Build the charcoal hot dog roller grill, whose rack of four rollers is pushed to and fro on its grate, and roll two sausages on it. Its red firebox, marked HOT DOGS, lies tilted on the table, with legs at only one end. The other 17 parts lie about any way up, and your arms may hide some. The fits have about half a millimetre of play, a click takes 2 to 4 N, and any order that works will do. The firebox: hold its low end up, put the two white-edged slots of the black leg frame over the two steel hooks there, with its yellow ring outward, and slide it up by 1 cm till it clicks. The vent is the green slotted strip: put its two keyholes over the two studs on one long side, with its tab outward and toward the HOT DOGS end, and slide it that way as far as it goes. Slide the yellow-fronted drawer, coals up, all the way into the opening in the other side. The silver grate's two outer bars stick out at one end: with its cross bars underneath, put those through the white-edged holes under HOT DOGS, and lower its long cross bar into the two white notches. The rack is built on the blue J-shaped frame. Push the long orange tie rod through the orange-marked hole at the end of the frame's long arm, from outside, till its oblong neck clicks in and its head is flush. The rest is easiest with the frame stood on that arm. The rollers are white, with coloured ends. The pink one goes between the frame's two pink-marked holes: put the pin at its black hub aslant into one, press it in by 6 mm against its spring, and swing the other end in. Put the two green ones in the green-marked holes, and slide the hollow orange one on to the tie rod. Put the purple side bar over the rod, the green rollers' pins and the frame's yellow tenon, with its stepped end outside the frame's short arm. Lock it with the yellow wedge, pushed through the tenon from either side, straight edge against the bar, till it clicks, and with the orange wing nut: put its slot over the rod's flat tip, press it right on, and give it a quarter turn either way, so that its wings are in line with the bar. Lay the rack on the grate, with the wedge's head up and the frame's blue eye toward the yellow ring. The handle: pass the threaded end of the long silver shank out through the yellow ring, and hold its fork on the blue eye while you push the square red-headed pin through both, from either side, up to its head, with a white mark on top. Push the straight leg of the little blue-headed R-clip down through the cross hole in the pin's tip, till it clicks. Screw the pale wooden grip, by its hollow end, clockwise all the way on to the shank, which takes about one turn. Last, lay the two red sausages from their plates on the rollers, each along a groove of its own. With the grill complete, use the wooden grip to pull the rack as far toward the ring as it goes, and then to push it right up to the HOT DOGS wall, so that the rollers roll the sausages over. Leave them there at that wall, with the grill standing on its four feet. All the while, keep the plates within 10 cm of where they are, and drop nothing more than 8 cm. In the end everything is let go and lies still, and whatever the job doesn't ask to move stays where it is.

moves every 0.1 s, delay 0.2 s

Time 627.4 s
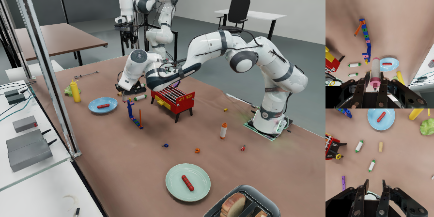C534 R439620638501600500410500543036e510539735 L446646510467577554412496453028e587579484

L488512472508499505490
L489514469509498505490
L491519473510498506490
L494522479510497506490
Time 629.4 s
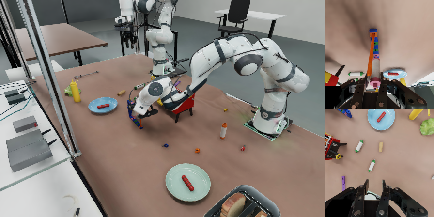C534 R439620638501600500410500543036e510539735 L458675515461569561415499447028e590578477

L493498507502500503490
L491500507502500503490
L491499507502500503490
L491497506502500503490
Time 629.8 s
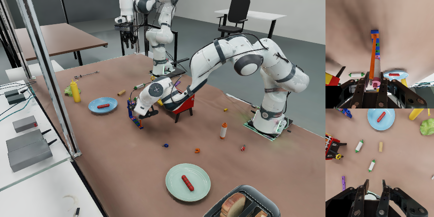C534 R439620638501600500410500543036e510539735 L458677515462570561415499448028e589578477

L490494505502500503490
L490492504502500504490
L490492504502500504490
L490492504502500503490
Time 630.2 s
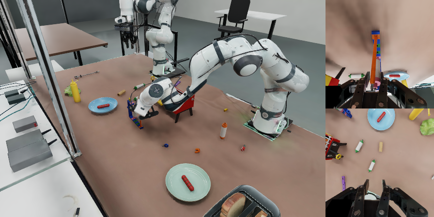C534 R439620638501600500410500543036e510539735 L459678516462570561415499448028e589579478

L491492504503500503490
L491492504503500503490
L491492504503500503490
L491492504502500503490
L491492504502500503490
L491492503502500503490
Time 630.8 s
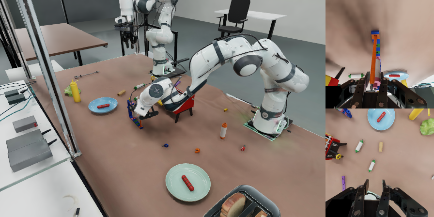C534 R439620638501600500410500543036e510539735 L458678516462570561415499447028e589579478

L491493502502500503490
L492493502502500503490
L492493502502500503490
L492493502502500502490
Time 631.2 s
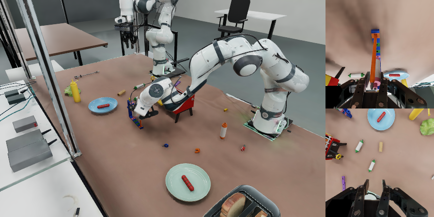C534 R439620638501600500410500543036e510539735 L458678516461569561415499448028e589579478

L492494502502500502490
L492494502502500502490
L492494502502500502490
L492494502502500502490
L492494502502500502490
L492494501
L493496500
L496498500
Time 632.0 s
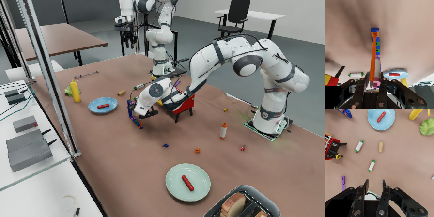C534 R439620638501600500410500543036e510539735 L458677517461569561415498447028e589579478

L498499500
hold
L498499500
L498498500
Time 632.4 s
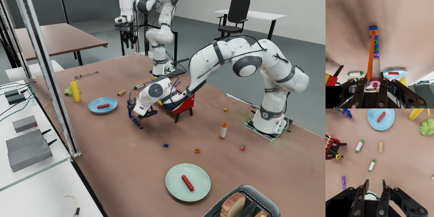C534 R439620638501600500410500543036e510539735 L456677517460568562415498447028e589579478

L499499499
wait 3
L499502501
L499504501499501499490
L499506502
L499508502498502498490
L499507503498502498490
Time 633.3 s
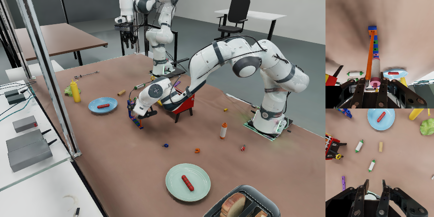C534 R439620638501600500410500543036e510539735 L456677517460568562415498447028e588580478

L499505502497502498490
L500504501497502498490
L501504499497502498490
L501504499497501498490
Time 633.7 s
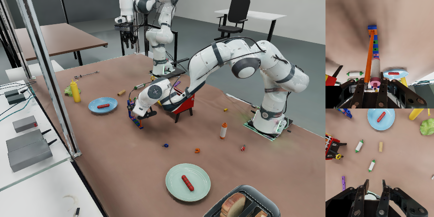C534 R439620638501600500410500543036e510539735 L456678518460567562415498447028e588581478

L501504499497501498490
L502504499497501498490
L502504499497501498490
L502504499497501498490
L502504499497501498490
L502504499497501498490
L501503499497501498490
hold
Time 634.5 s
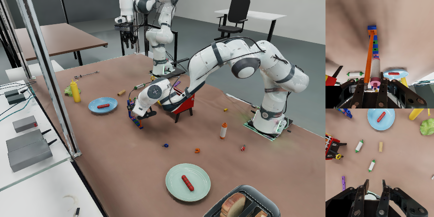C534 R439620638501600500410500543036e510539735 L456678518461568562415498448028e588581478

hold
hold
hold
hold
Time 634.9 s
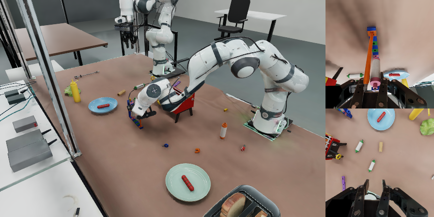C534 R439620638501600500410500543036e510539735 L456679518462569561414498449028e587581479

hold
L501500501
hold
hold
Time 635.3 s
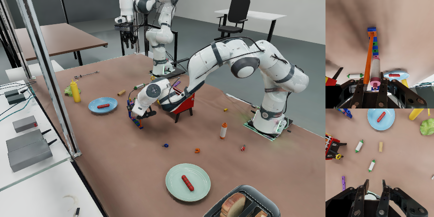C534 R439620638501600500410500543036e510539735 L456679517462570561414498449028e587581479

hold
hold
hold
L500501500
L500502501499501499490
L500502501
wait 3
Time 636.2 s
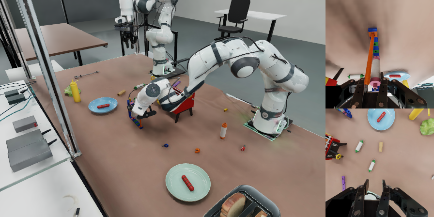C534 R439620638501600500410500543036e510539735 L456679518463570561414499449028e587581479

hold
hold
L498501500
L498501501499499500490
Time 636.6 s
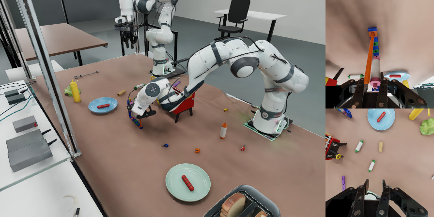C534 R439620638501600500410500543036e510539735 L456679518463571561414499449028e587582480

L498501501
hold
hold
hold
L499501498
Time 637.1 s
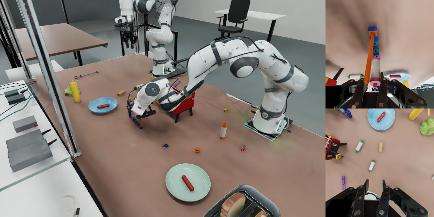C534 R439620638501600500410500543036e510539735 L456679518464571560414499449028e587582480

L499501498
hold
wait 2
L500502501499500499490
L500503502
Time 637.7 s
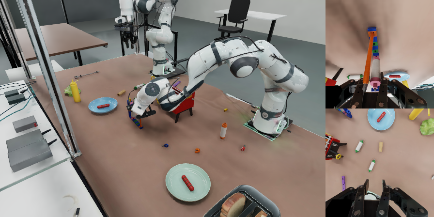C534 R439620638501600500410500543036e510539735 L455679518463571560414498449028e587582480

L500502502
L499501502
hold
hold
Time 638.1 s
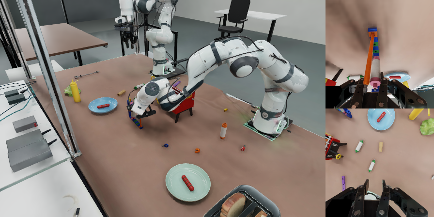C534 R439620638501600500410500543036e510539735 L456680518464572559414499449028e587582481

hold
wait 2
L499501501499500499490
L499502502498500499490
L499502502
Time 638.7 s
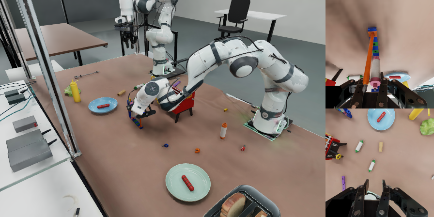C534 R439620638501600500410500543036e510539735 L455680518464572559414499449028e587582481

hold
hold
hold
L501502499
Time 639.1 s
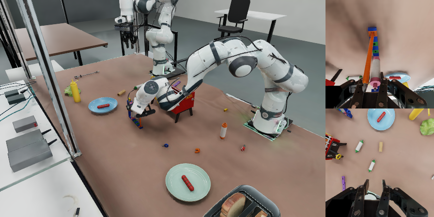C534 R439620638501600500410500543036e510539735 L455680519464573558414498449028e586582482

L501502499
L501502499
hold
hold
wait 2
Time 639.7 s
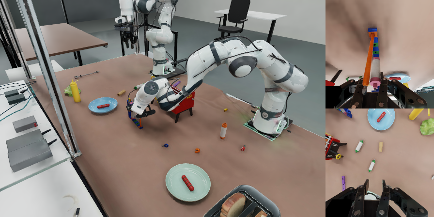C534 R439620638501600500410500543036e510539735 L455681519464573558414499449028e586582482

hold
L500499501500501499490
L500500501499501499490
hold
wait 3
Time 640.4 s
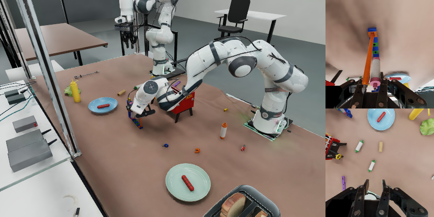C534 R439620638501600500410500543036e510539735 L455681519465574557414498449028e586582482

hold
L500501501
L499502501499500499490
L499503502
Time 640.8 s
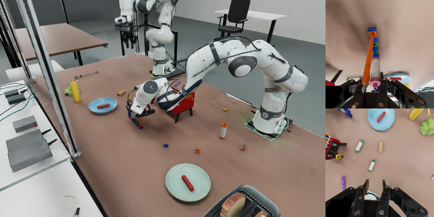C534 R439620638501600500410500543036e510539735 L455681519465574557414499449028e586583483

L499504502
L498505502498500499490
L498505502
L498505502
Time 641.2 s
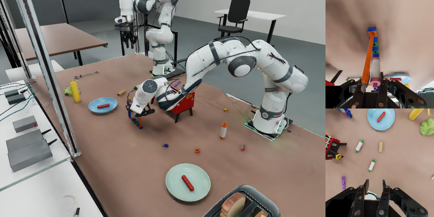C534 R439620638501600500410500543036e510539735 L455681519466575556414499449028e586583483

L499505501
L499504501
L499504501
L499503501
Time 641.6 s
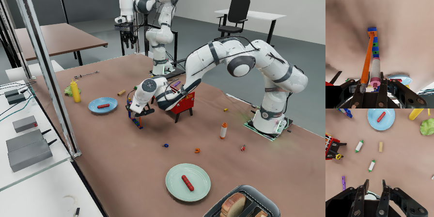C534 R439620638501600500410500543036e510539735 L454681519466576555414499449028e585583484

L499503501
L499503501
L499503501
L499503501
L499502500
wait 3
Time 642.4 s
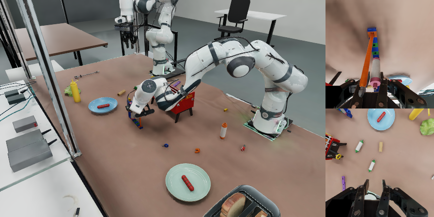C534 R439620638501600500410500543036e510539735 L454682519467576556414499449028e585584484

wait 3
L500500501498500499490
L499499502497500498490
L499499502496500497490
L498499502496500497490
L499499502496500497490
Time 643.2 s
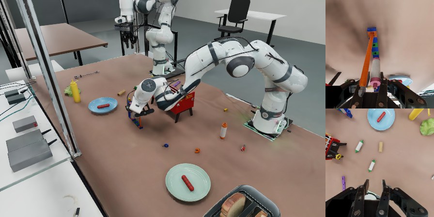C534 R439620638501600500410500543036e510539735 L454682520467577554414499450028e585584485

L499499502496500497490
L499499502497500497490
L499499502497500497490
L499499501497500497490
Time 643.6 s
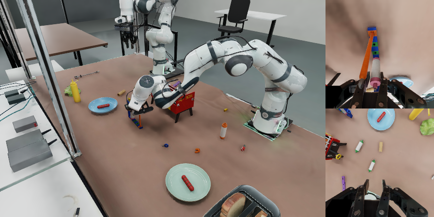C534 R439620638501600500410500543036e510539735 L453682521469580551414499450028e584584488

L499500501497500497490
L499501501497500497490
L499501501497500497490
L499501501498500497490
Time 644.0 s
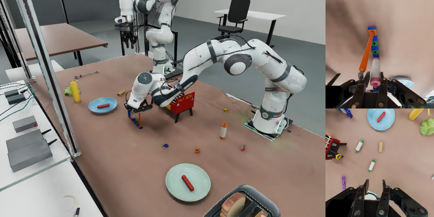C534 R439620638501600500410500543036e510539735 L453682521471583548414499450028e584585490

L499501501498500497490
L500501501498500497490
L500501501498500497490
hold
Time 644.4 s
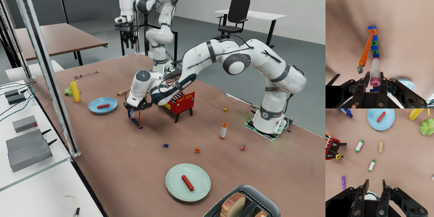C534 R439620638501600500410500543036e510539735 L452682522473585545414499450028e583586492

hold
hold
hold
hold
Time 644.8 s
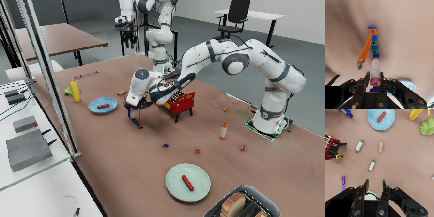C534 R439620638501600500410500543036e510539735 L452682522474586544414500450028e583586493

hold
hold
hold
hold
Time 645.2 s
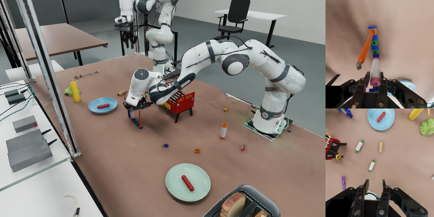C534 R439620638501600500410500543036e510539735 L452682522475586544414500450028e583587493

hold
L501500500
L501499500
L500498500
L500498500
L500497500
L500497500
L500497500
L500497500
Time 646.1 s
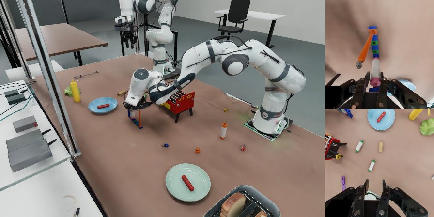C534 R439620638501600500410500543036e510539735 L452681522475586544414501450028e583587493

L500497500
L500497500
L499497500
L499497500
L499497500
L499497500
L499498500
L499498500
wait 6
L500499500500500500515
L500499500500500500515
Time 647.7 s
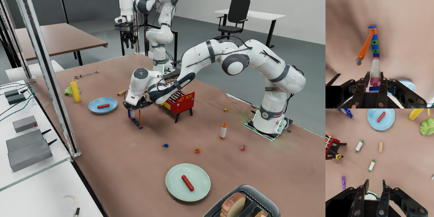C534 R439620638501600500410500543036e510539735 L452681522475586544413501450028e583587493

L501500500500500500515
L501500500500500500508
hold
hold
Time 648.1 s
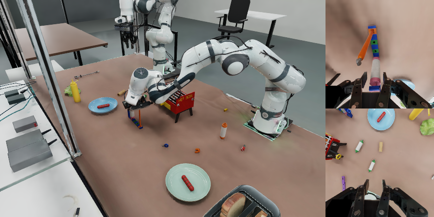C534 R439620638501600500410500543036e510539735 L452680522475586544414501450043e583587493

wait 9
R498508487500503501500 L503493497
R496516475500506501500 L505486494
R494524463501509502500 L507480490
R495533456502510501522 L510476488
R496538453503510500522 L512474487
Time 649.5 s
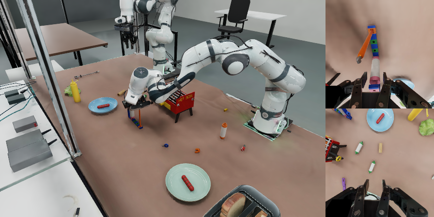C534 R439620635499600499411500546036e509539733 L451679521474586544414500450043e583586493

R496539452503510499521 L514474487
R496528463502507499508 L513482490
R497527464501507499500 L511479492
R499527463500508499500 L508476494
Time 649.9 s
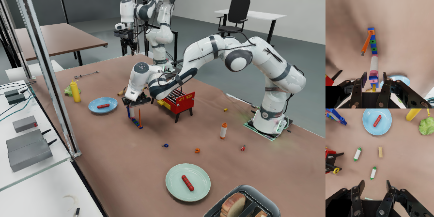C534 R438630625497600501416497554059e504535724 L452671518474586543414499450043e585581492

R501531459500509499500 L506470495
R501525467501507499500 L505476496
R502529466501507499500 L502470497502500499506
R503532465500508499500 L500465498502500499506
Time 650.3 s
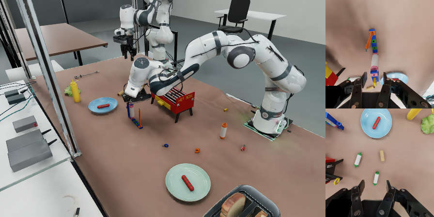C534 R439637616497600502420496560058e500533714 L453665516474586543414499450043e587578492

R505536461500509499500 L497457498502501499505
R504530469500507499500 L496466498
R506532469501506498500 L496463497
R506534469500507498500 L495462497
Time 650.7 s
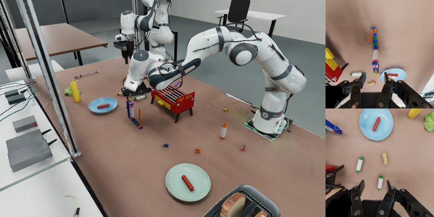C534 R440644608496600502425495566058e496532706 L453655516475586544413500450048e588575492

R508538466500508499500 L495457497
R507532472500506499500 L496466497
R508535473500506499500 L497464497
R508537473500507499500 L499462497
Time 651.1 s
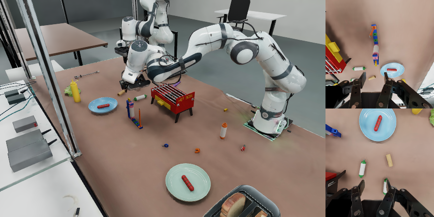C534 R443652601496600502430496571058e492532697 L452643517475586545413501450048e589573492

R510540471500508499500 L499457497
R507533477501506500500 L499465497
R507534478501505500500 L501463497
R507535478501505500500 L502462497
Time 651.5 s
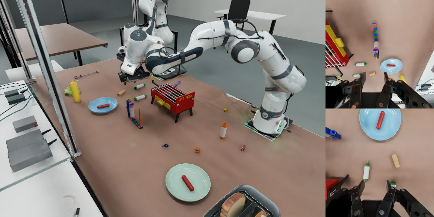C534 R447661595498600502435497576058e488533689 L453631516475585546413501450048e590572492

R508538478500505501500 L504458497
R505531482501504501500 L502468497
R507534482501504501500 L507468497500499498500
R509535482501505501500 L512469496502498496500
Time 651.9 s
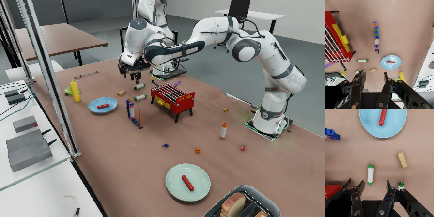C534 R450669590498600502440497580058e485535682 L454620516475585546413502450048e591571492

R509534483500504501500 L519478496507496492500
R509533484500504500500 L525485495511495489500
R504524488 L529495495516494487500
R499516491 L532503497520493485500
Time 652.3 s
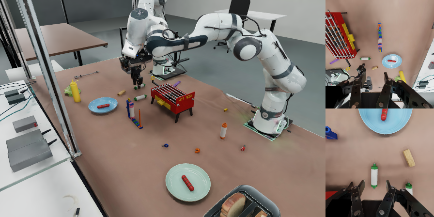C534 R454677587498600503444497583058e482537675 L458612516478586547415507448048e592569491

R496510494 L535506499522492484500
R496507495 L538506502523492483500
R496506496 L540502504523492484500
R496507497 L541498506523492484500
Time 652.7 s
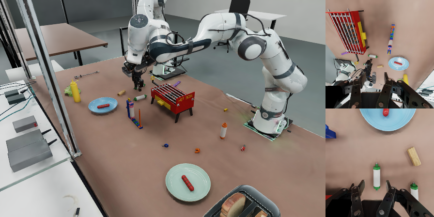C534 R455680585499600503445497584058e481539672 L465612514486579560422528445048e594567487

R496507497 L541494506523491484500
R497507497 L540491506523491484500
R497507497 L539489505523491485500
R497507497 L538487504523491486500
